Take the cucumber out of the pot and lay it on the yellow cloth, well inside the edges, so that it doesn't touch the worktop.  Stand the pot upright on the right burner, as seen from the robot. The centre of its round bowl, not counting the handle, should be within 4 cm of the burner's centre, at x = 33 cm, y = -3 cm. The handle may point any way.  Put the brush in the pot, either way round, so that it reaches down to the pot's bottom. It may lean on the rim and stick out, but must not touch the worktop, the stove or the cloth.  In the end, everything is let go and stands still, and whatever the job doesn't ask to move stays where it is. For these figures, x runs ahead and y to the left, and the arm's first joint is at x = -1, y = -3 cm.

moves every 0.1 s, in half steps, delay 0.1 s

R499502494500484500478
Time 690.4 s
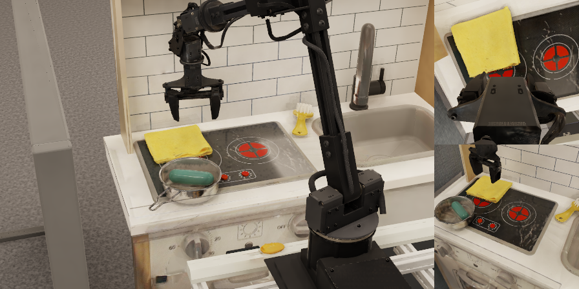C530 R489639513504600504400504494056

R498494493501468502479
R499496487500464502489
R495494486501464502500
R492492482503462503500
R491494479503462505500
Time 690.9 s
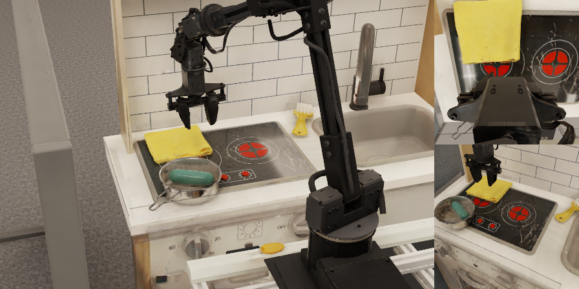C530 R490641509505600502406505467036

R491496475501462504500
R491494475501462502500
R492494473501462502500
R489494471501462504500
R491494469501464504500
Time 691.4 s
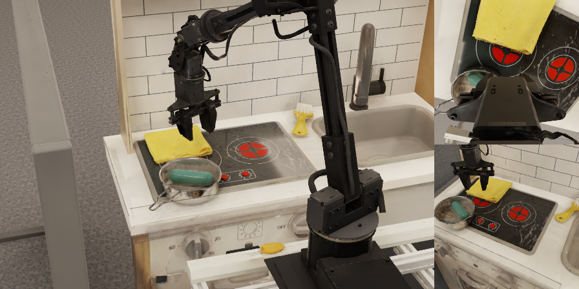C530 R490642502504600501423504437036

R490496471503464505500
R490496473501462504500
R490496473501462504500
R490498475501462504500
R491498477501462504500
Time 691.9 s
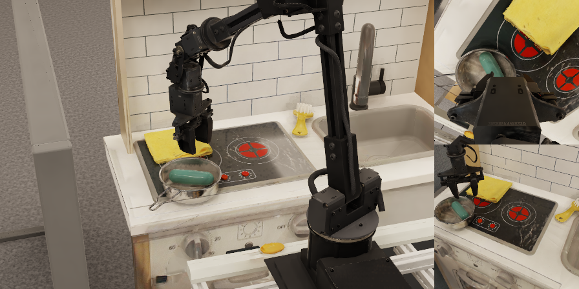C530 R489643494503600500449502414036

R492498482501464504500
R492500484501464504500
R491502487501462504500
R491502487501464502500
R491498496501480504500
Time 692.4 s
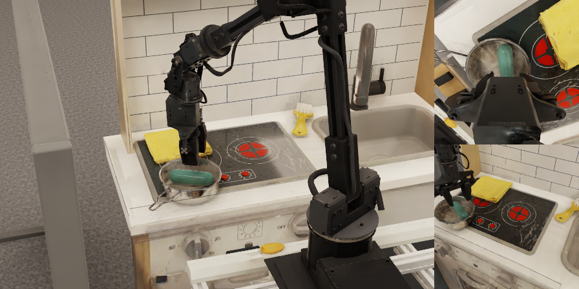C530 R489645488503600498481499402036

R494500501503492505500
R495504505
R495508505
R493510504
R495502505
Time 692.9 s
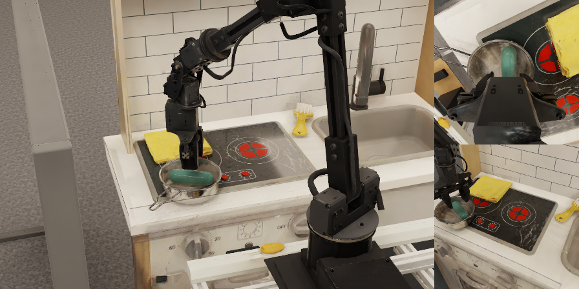C530 R488647488502600500487500401036

R495498503
R495496503
R495496503
R495496505
R495496505
R495496503
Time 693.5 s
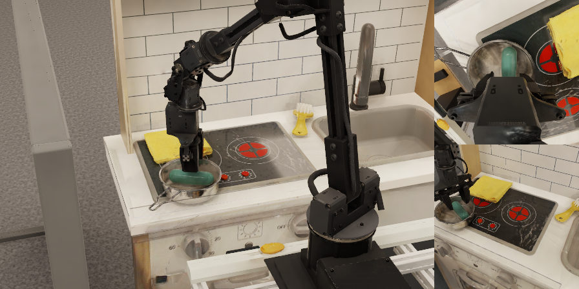C530 R488647488502600500487500401036

R497496503
R497498503
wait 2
R500512502
R501522504
R501524504
R504524501
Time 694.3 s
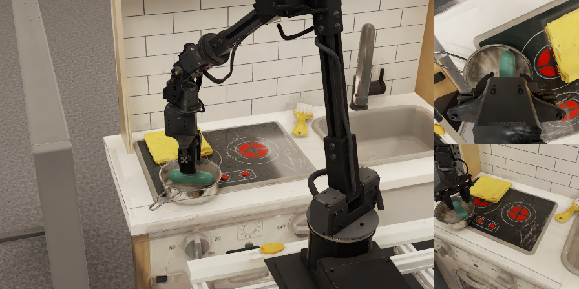C530 R487649489500600501488501401036

R506520501
R506520499
R506520501
R504518501
R504514501
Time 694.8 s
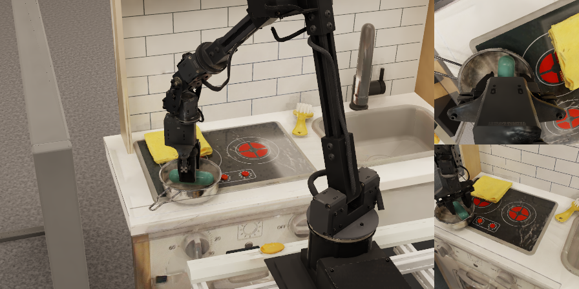C530 R487653489500600501489501401036

R504510499
R504506499
R502504499
R504504499
R504502499
R502502499
hold
R502502500498502500464
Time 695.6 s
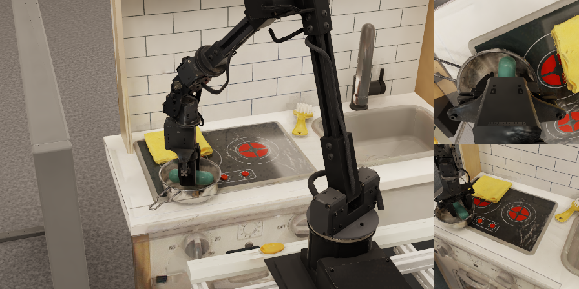C530 R487655489500600501489501401036

R502500500498502500464
R502500500500502500477
R502500500500500500478
R502500500500500500478
R498490500
R494480499
R491442496
R492408492
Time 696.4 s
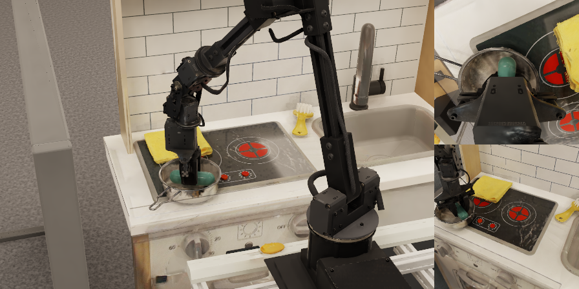C530 R488654488502600498489498401023

R485424529503508503490
R481458563505518503490
R484478574503522503490
R495492548500516500490
R494500550502516500490
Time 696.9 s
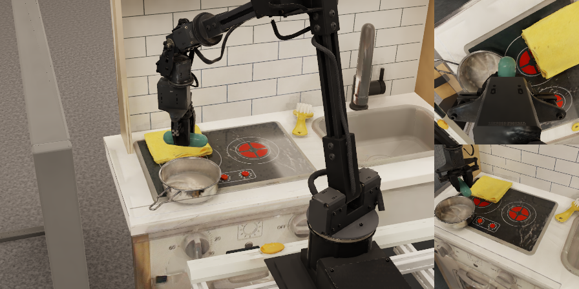C530 R485641497501600500480500402023

R490506561500518500490
R489508571500520500490
R493508554500516500490
R494514544500514500490
R493514537500514500490
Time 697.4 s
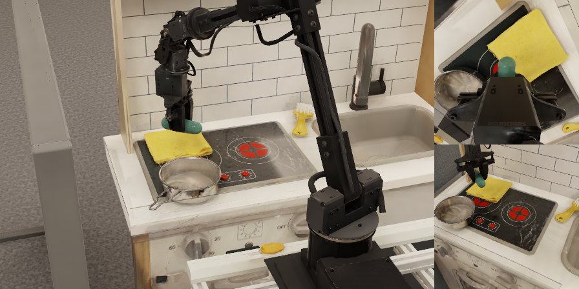C530 R482643510501600500466500406023

R496516532500512500490
R498512526500510500490
R497508522500508500490
R496506518500506500490
R496504516502506500490
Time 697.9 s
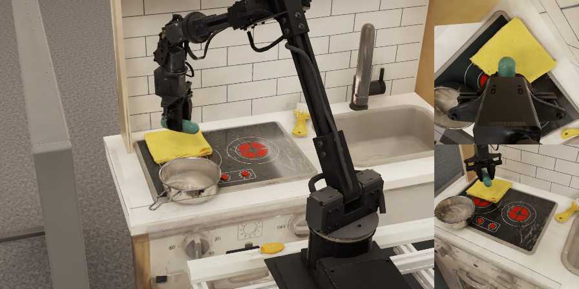C530 R481647517501600499459500409023

R496502516
R496502516500506500490
R496502518500506500490
R497502512
R499498506
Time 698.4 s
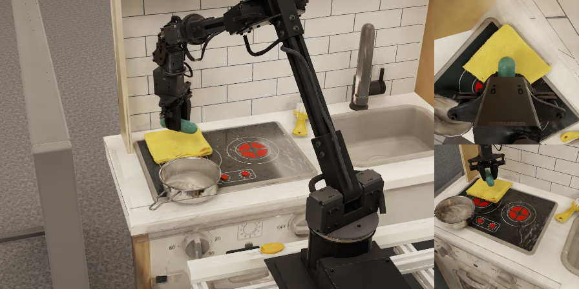C530 R481648520501600499455500411023

R500496502
R500494502
R500496502
R500496502
hold
R500510502
R500518500
R500522498
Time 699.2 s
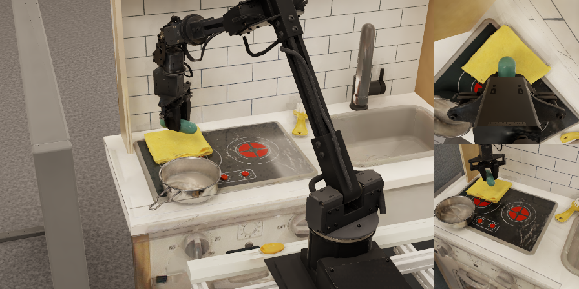C530 R481649520501600499455500411023

R500522498
R500520498
R500520498
R501520494
R501520494
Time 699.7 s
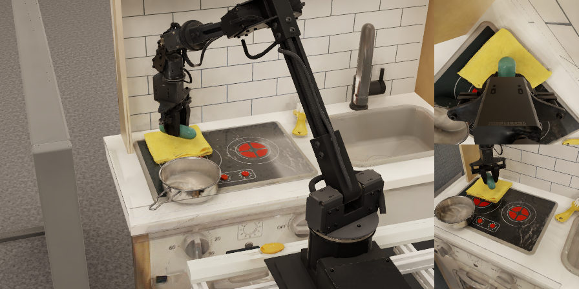C530 R480652521501600500455500411023

R501514496
R501508496
R501506496
R500506498
R500506498
R501504496
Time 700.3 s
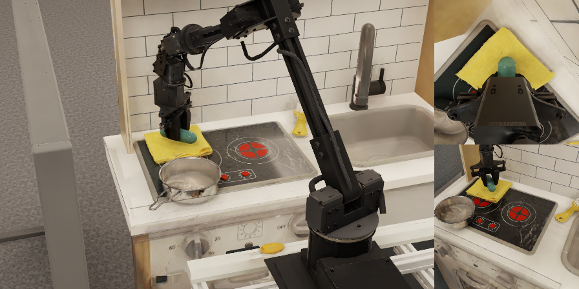C530 R481653521501600500455500411023

R500504498
hold
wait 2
R498500500500500500514
R499500498500500500512
R500500500500500500509
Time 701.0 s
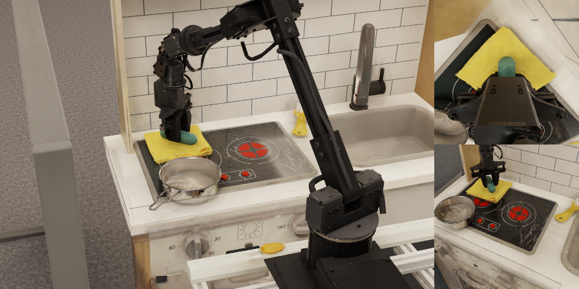C530 R481654521501600500455500411029

hold
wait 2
R497462503
R497428503
R510440482497512503500
R519454465500526508500
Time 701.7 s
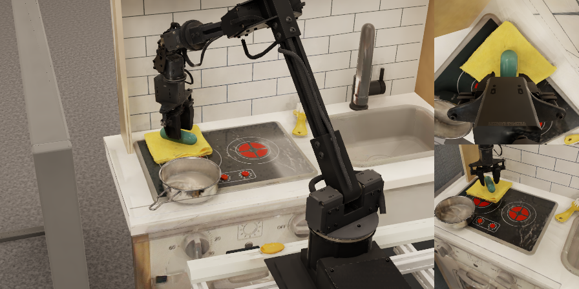C530 R481649519502600497453498412033

R531472446496526507500
R539484441495522505500
R535486447497520505500
R530490450499518506500
R530496452497516503500
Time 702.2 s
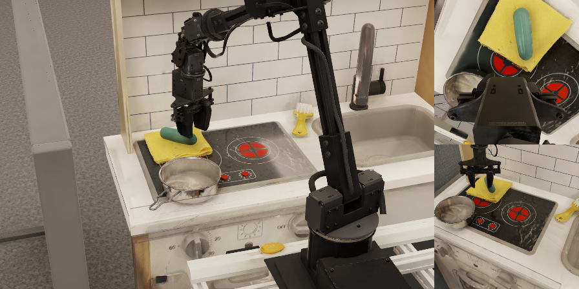C530 R488644506496600494436493423033

R527498457497514503500
R520498468499512504500
R513496480500508502500
R510502486500508502500
R510506486499510504500
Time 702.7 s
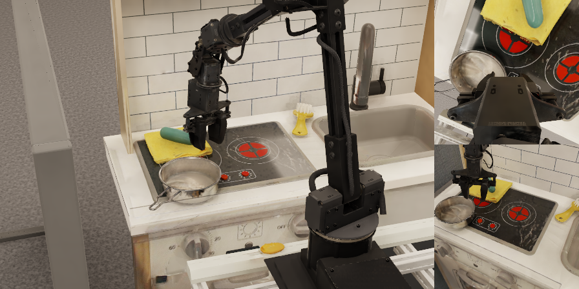C530 R494644497494599492429490431033

R510506486497510503500
R509504490500510502500
R506504491500508502500
R507504489500506502500
R507504489500508502500
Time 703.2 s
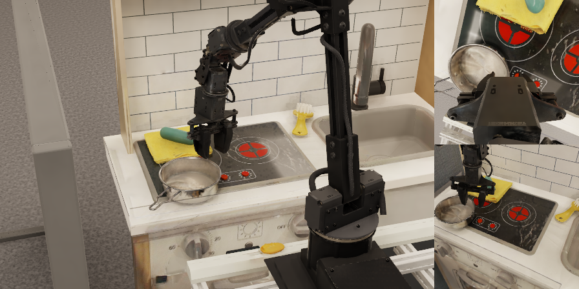C530 R495646494492599491424488436033

R506502493500506502500
hold
hold
hold
hold
hold
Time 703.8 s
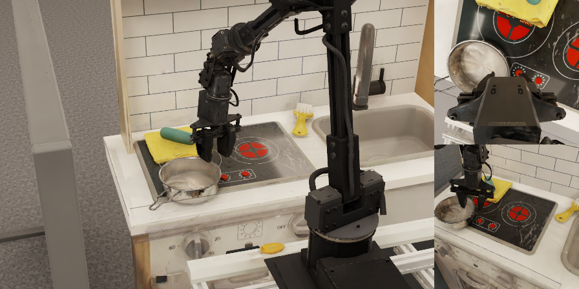C530 R496647493491599491422487439033

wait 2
R496512499
R495522497
R495524495
R497524495
R497520495
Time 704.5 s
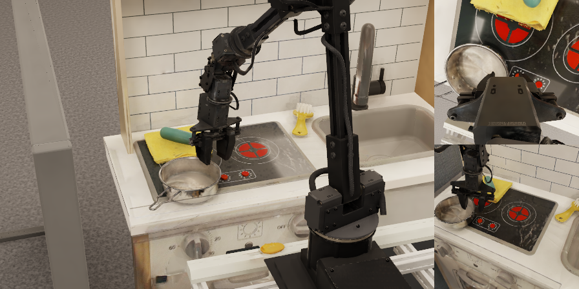C530 R496649493489599493421487440033

R497518495
R495518495
R495518495
R497514495
R497508495
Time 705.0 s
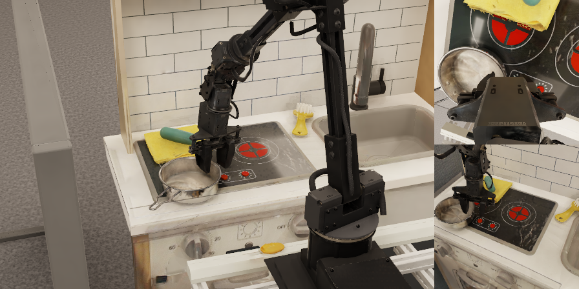C530 R496653494489599493420487441033

R497504497
R497504497
R497504497
R497504495
hold
hold
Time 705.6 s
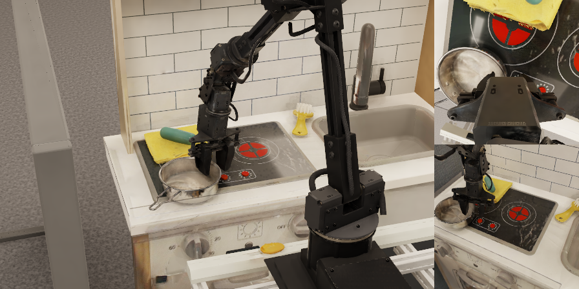C530 R496653493490599492420487441033

hold
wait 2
R500500500500500500466
R500500500500500500466
R500500500500500500480
R502500500500500500493
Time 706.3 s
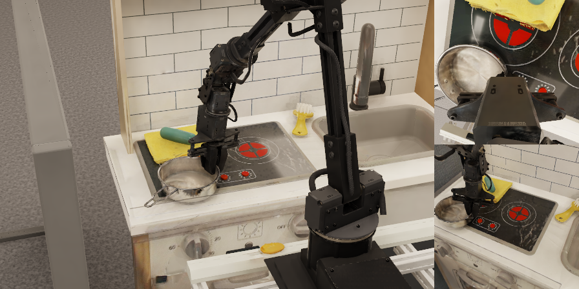C530 R495654493489599492421487440008

R500500500500500500493
R500500500500500500493
R497460503
R496420507
R519432523500512500493
R537452550507524504493
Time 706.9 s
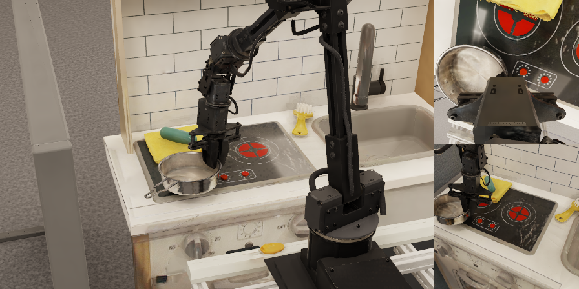C530 R496648491490599488420485442008

R541474543504524501493
R550484547502526500493
R555486552502524500493
R563488556502526500493
R544492539502518500493
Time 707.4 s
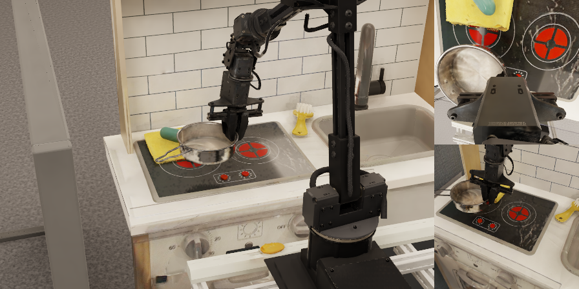C530 R505642502487599492411485458008

R545498537502518499493
R551502543500520498493
R555502546500522500493
R548502538500520500493
R538504530502516499493
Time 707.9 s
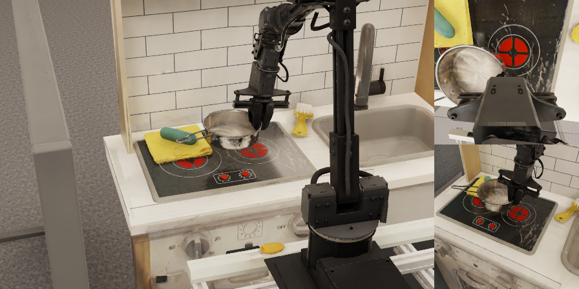C530 R515643511486599495405485473008

R529506523502514499493
R525506523502512500493
R522504520502510500493
R521504517502510499493
R517502516502508499493
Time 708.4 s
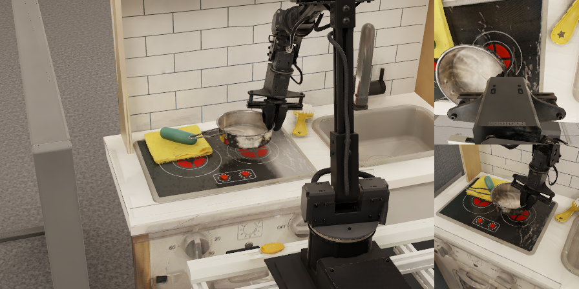C530 R521646514486599494403485481008

R516500518502508500493
R516502518502508500493
R516500518504510499493
R512498511502508499493
R508494510
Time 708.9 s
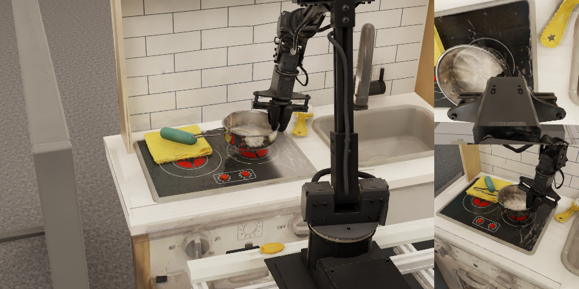C530 R523647517486599495402485486008

R506494510
R506496508
R506494508
R506494508
R505496505
R504498501
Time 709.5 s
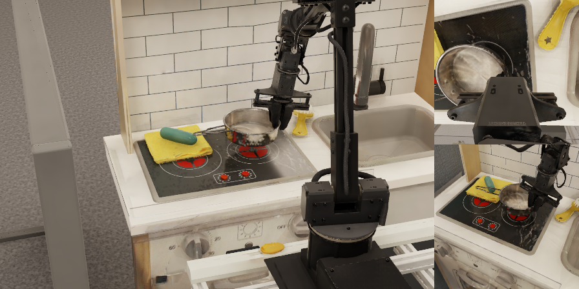C530 R524647518486599496402485487008

hold
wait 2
R500512500
R500520498
R499524494
R500522492
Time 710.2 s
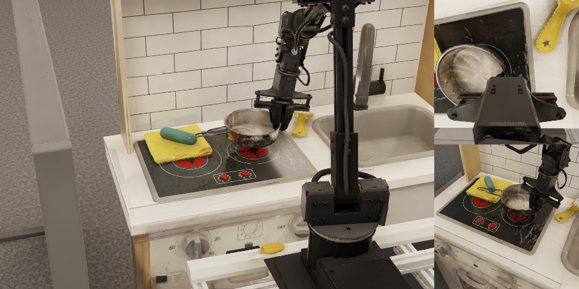C530 R524648519486599498402486488008

R500520492
R498522491
R498520491
R500518492
R500514492
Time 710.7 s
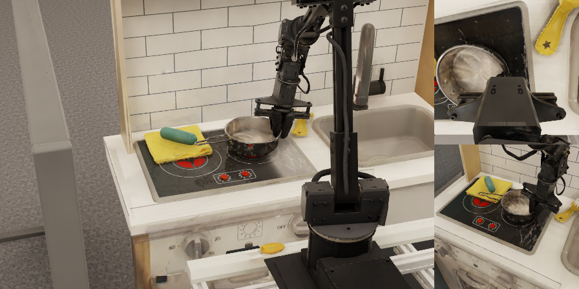C530 R524652519487599498402487489008

R499508494
R499504494
R499504494
R499504494
R499502496
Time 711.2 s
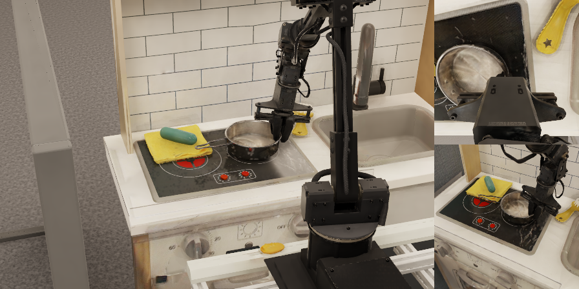C530 R524653518487599498402487489008

R499502498
hold
hold
hold
R500500500500500500531
R500500500500500500531
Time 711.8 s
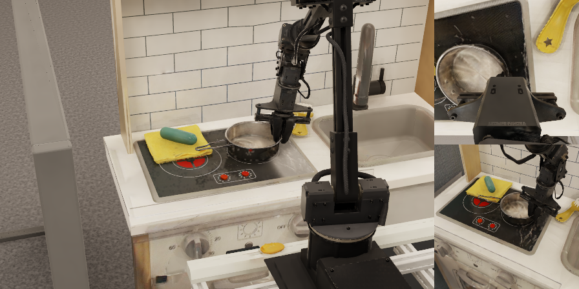C530 R524653518487599497402487489011

R500500500500500500523
R500500500500500500505
hold
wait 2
R505466505
R509434506
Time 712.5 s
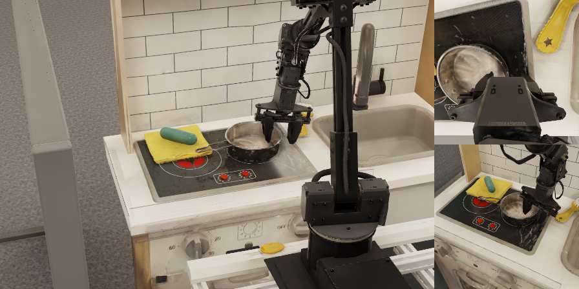C530 R524653517487599497402487489037

R522442530501512496500
R531456561504522491500
R523480540502516492500
R524496539499512494500
R528500546498514493500
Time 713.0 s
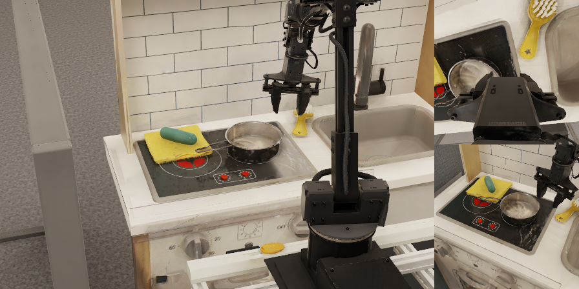C530 R529643525490599499401490497037

R531500551499514494500
R528502539498512493500
R517504523497508495500
R512508517499508496500
R512510517499510496500
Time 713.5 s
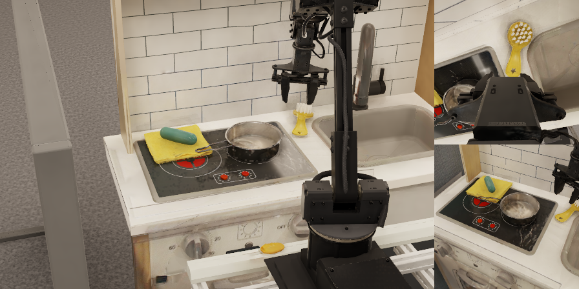C530 R534643535495600500400495506037

R512512517499510496500
R511510513497508495500
R510508511497506497500
R509508513499506498500
R509508513499508496500
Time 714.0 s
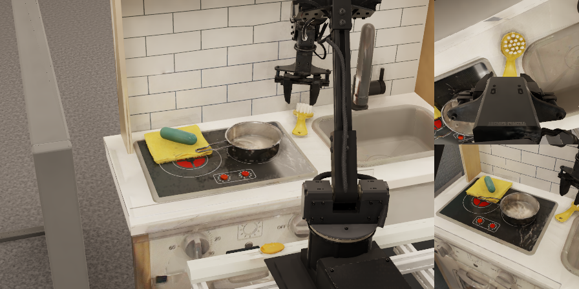C530 R536645538497600500401497512037

R511506513499508496500
R506504508
hold
hold
hold
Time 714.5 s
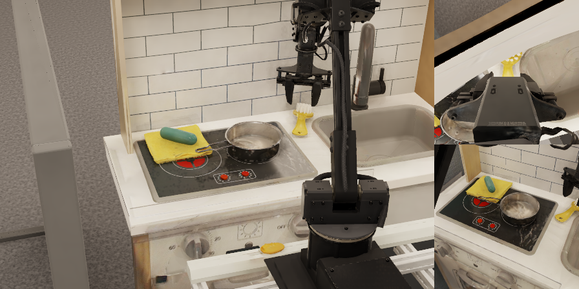C530 R537647540499600500401499515037

hold
hold
hold
hold
R500518498
R501532496
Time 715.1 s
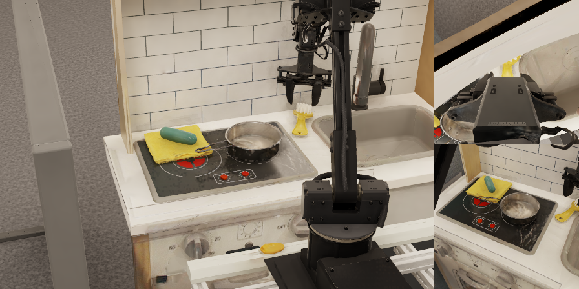C530 R537647540499600499401499516037

R501536496
R499532496
R499528496
R501524496
R499522496
